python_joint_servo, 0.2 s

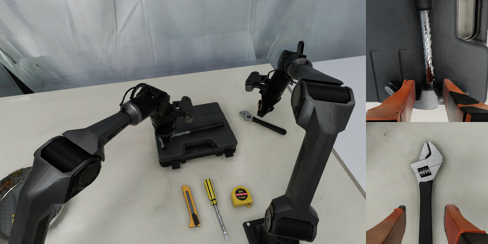R joints -23 122 -92 6 63 -71, 401 -434 74, 5 7 -100, 73 -69 -1, 41. L joints -43 132 -111 -2 63 47, 356 -68 88, 6 -11 -99, -100 2 -6, 32. Camera -92 -15 717, 60 -15 -78, -21 -98 2
right.servo_j([-0.408, 2.133, -1.599, 0.110, 1.097, -1.243])
right.gripper.move(0.041)
left.servo_j([-0.749, 2.296, -1.936, -0.027, 1.097, 0.818])
left.gripper.move(0.032)

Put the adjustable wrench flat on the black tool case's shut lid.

right.servo_j([-0.405, 2.166, -1.547, 0.115, 1.007, -1.241])
right.gripper.move(0.042)
left.servo_j([-0.747, 2.246, -1.924, -0.029, 1.096, 0.820])
